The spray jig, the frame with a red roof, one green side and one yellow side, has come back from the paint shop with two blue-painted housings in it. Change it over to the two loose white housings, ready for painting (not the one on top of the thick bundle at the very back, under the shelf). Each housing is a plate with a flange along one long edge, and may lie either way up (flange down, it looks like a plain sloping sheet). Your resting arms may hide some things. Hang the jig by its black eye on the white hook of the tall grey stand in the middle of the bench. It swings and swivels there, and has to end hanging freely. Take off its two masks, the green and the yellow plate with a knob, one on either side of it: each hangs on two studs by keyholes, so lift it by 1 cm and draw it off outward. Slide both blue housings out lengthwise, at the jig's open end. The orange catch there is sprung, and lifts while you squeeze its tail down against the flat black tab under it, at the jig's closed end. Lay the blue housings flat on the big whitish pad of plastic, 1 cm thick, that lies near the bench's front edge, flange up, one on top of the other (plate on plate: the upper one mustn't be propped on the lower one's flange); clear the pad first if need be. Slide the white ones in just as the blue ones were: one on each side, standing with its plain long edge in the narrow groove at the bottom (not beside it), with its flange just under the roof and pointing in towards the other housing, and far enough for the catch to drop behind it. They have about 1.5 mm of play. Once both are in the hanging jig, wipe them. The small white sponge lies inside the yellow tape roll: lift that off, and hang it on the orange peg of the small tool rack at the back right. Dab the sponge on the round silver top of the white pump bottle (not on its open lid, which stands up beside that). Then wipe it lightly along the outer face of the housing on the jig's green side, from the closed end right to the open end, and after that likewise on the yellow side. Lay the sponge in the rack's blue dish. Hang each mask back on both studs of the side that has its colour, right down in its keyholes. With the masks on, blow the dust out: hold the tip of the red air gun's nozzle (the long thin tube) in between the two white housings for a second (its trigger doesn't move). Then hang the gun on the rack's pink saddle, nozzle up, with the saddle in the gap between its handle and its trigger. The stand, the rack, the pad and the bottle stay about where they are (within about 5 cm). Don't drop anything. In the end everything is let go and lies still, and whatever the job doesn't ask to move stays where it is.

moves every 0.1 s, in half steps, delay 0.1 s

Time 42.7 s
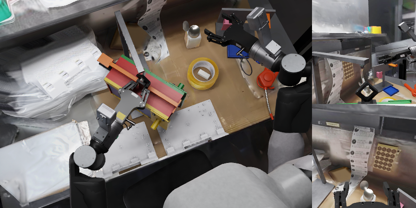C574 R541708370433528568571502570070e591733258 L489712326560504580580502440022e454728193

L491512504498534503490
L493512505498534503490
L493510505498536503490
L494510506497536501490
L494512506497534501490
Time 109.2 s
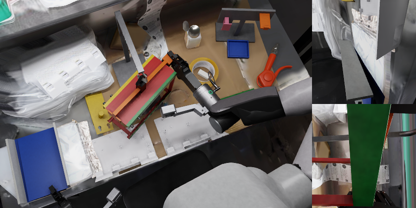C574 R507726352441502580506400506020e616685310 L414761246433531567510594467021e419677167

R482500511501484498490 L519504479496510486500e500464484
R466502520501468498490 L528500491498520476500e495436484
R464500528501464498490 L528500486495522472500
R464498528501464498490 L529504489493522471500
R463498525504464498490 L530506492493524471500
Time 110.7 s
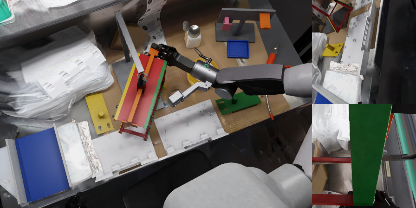C574 R494725358413502550502400507020e616678312 L439762245519567572546559433021e420646166

L511484520489520475500
L512484523487520474500
L511484525489520475500
L504488518496512486500
L502492517495512485500
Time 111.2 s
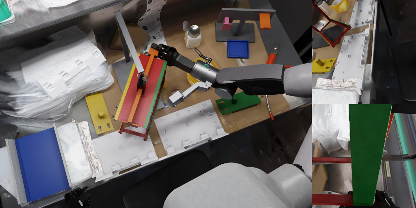C574 R494725358413502550502400507020e616678312 L442759249541567562545544422021e419648166

L508496514490518478500
L498494520496512486500
L496496519496510486500
L504496514493514480500
L499496518495514484500
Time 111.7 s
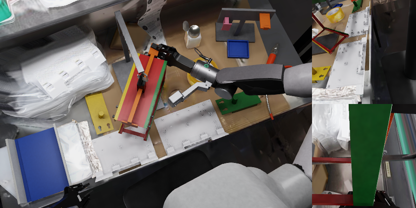C574 R494725358413502550502400507020e616678312 L444759251561563548540528413021e418660166

L497498517495516481500
L499496518493518475500
L496498519497510485500
L496498516
L498498503
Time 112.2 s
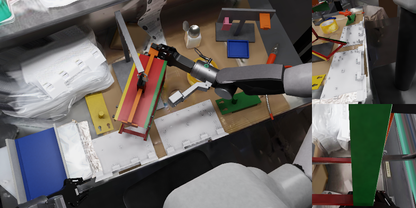C574 R494725358413502550502400507020e616678312 L444758254573556539534519408021e417673169

hold
hold
L511508509
L521516512
L527518513
L518512505
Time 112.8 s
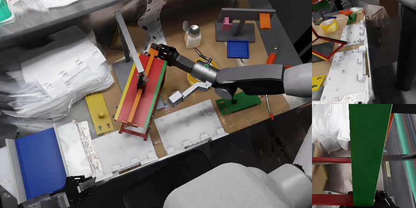C574 R494725358413502550502400507020e616678312 L446761256572557540535520408021e418674169

L515508506
L515510506
L518510505
L516510504
L513510505
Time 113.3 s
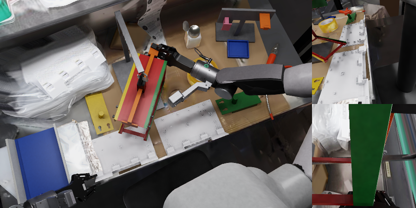C574 R494725358413502550502400507020e616678312 L449763257572557540535520408021e418677170

L513508505
L511508504
L508504502
L504502500
L503500499
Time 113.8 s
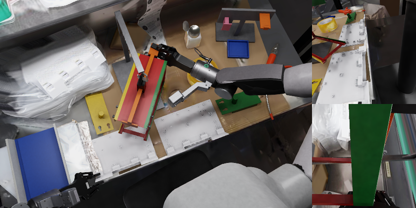C574 R494725358413502550502400507020e616678312 L451764258573556539535520408021e418679170

hold
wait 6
L500500500500500500479
L500500500500500500479
L500500500500500500489
L500500500500500500494
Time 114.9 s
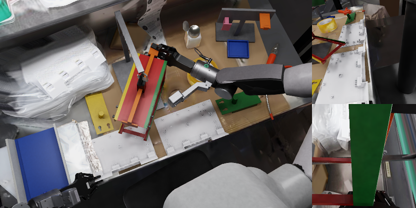C574 R494725358413502550502400507020e616678312 L451764258573556539534520408007e418679170

L500500500500500500494
L500500500500500500494
L511500501
L520498505
L527498506
L525498505
L526486494
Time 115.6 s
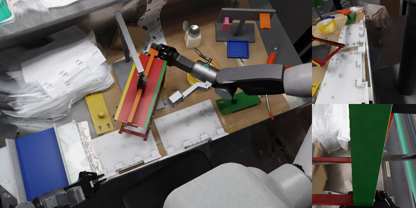C574 R494725358413502550502400507020e616678312 L455764259572557540535520408007e418676170

L525474484
L514454451487498499494
L507438423474492497494
L503442419470488497494
L504454424469486494494
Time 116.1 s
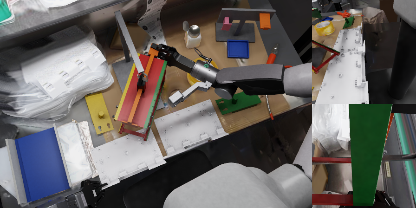C574 R494725358413502550502400507020e616678312 L459751246572560536542504409007e418658166

L505462438470484488494
L502466448471482486494
L501468462474480485494
L503470467475480483494
L505472475476478482494
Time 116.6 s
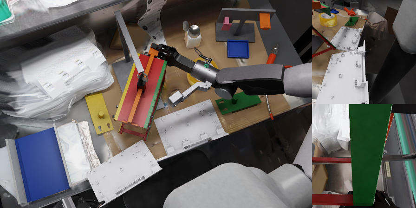C574 R494725358413502550502400507020e616678312 L459743237574558534555479419007e421642166

L505474480479478481494
L507476483480480479494
L508478486481480477494
L508478491482480476494
L508480493482480476494
